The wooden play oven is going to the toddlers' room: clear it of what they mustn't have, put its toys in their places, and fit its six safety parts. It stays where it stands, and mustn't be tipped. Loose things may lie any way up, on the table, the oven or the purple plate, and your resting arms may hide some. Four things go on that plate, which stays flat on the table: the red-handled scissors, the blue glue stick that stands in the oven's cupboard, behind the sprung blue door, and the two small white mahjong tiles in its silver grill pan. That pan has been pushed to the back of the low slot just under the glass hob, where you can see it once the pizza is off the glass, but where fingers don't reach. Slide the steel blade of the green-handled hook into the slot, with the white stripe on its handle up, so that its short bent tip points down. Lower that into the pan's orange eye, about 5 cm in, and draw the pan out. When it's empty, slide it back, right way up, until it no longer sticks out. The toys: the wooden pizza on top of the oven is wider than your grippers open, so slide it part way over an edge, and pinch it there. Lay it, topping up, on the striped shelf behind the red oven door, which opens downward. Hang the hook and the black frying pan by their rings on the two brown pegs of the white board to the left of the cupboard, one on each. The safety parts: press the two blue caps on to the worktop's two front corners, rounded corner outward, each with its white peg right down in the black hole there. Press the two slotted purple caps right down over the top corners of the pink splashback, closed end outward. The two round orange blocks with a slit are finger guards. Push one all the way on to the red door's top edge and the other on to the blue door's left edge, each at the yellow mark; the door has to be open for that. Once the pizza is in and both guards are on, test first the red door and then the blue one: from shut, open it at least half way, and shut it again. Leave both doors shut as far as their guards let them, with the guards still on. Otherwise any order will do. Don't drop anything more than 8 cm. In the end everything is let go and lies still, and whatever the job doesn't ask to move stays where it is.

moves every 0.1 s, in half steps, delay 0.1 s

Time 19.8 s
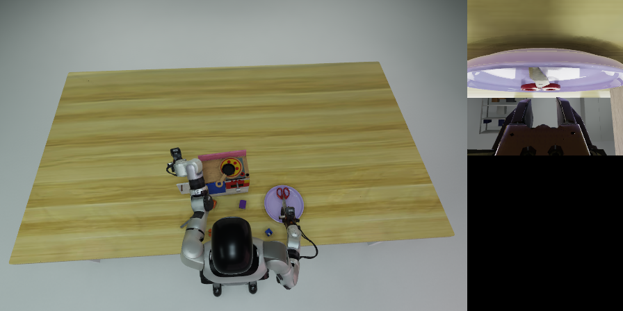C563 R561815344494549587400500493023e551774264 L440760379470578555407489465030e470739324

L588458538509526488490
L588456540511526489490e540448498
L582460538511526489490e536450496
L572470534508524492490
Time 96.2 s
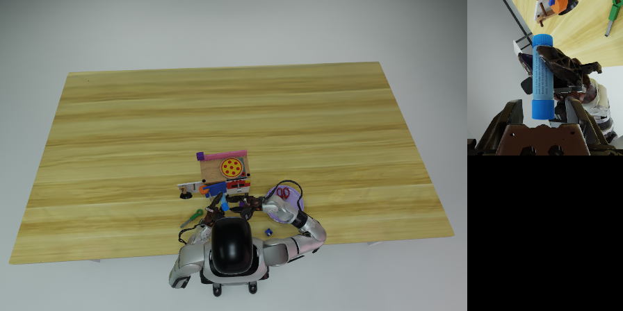C563 R493750324406533510523582448042e573748297 L491754338550459576422441520022e447774264

R502498504
hold
hold
hold
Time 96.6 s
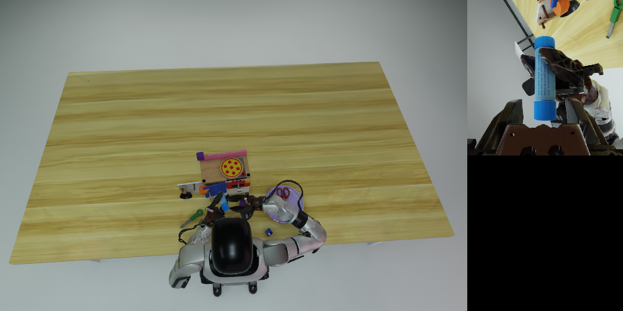C563 R494750325406533511523582448042e573748297 L491754338550459576422441520022e447774264

hold
R488506501502502498500
R476510503
R462516500502502496500
R456520500500504496500
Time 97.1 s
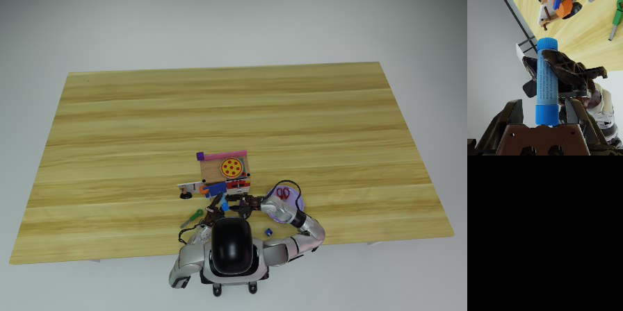C563 R489751326406533513522583449042e571750300 L491754338550459576422441520022e447774264

R462518500
R472516501
R486512499
R494506498
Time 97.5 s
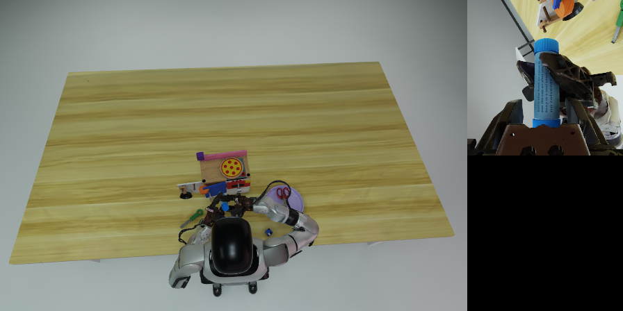C563 R485753326407534514523583449042e568752303 L491754338550459576422441520022e447774264

R498502498502498498490
R498500498502498500490
R498500498502498500493
R498500496
